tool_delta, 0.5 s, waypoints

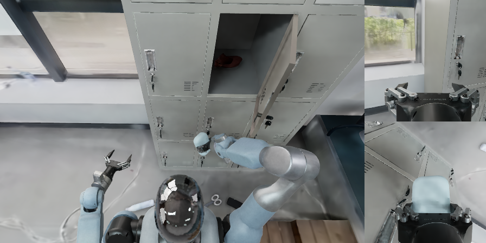R 122 1076 581, -27 82 51, -80 10 -59, 82. L -328 1070 525, 26 28 92, 96 0 -27, 104. Camera 1778, 0 83 56, 100 0 0

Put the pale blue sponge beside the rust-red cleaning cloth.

R394427343510516431459
